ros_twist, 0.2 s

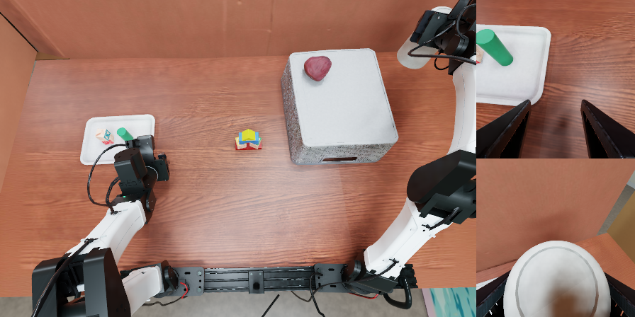R 583 -451 293, 80 -28 -53, -33 -94 0, 76. L 344 303 66, 74 10 -67, 10 -99 -3, 52. Camera 68 37 784, 35 2 -94, -2 -100 -3

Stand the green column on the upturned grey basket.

right_twist: {linear: {x: 0.000, y: 0.000, z: 0.000}, angular: {x: 0.00, y: 0.00, z: 0.00}}
right_gripper: {position: 0.072}
left_twist: {linear: {x: 0.022, y: 0.100, z: 0.006}, angular: {x: -0.01, y: 0.05, z: 0.03}}
left_gripper: {position: 0.052}
